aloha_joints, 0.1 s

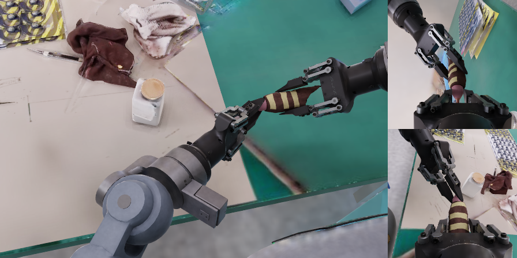R joints -118 -14 73 123 43 -11 -33, 386 -127 184, 24 63 -74, 96 -2 29, 38. L joints 68 -60 -2 -126 51 -11 27, 384 -81 187, 55 -82 -18, -31 1 -95, 21. Camera 38 199 852, 43 -21 -88, -23 -97 12
[1.188, -1.053, -0.043, -2.199, 0.889, -0.184, 0.467, 0.20, -2.061, -0.246, 1.266, 2.139, 0.752, -0.193, -0.578, 0.37]

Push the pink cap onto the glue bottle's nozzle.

[1.186, -1.079, -0.051, -2.213, 0.783, -0.143, 0.546, 0.00, -2.062, -0.248, 1.270, 2.146, 0.757, -0.175, -0.585, 0.00]
